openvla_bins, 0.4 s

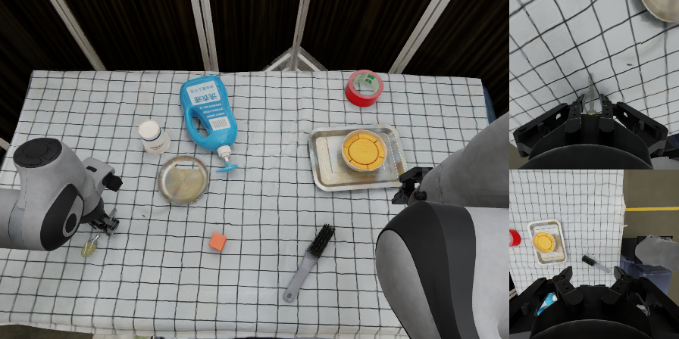R 234 95 523, 1 38 92, -4 92 -38, 85. L -373 139 807, -9 51 86, 91 39 -14, 32. Camera 827, 1 -37 -93

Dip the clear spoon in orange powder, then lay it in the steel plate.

128 128 128 128 128 128 255 129 129 119 127 128 129 0
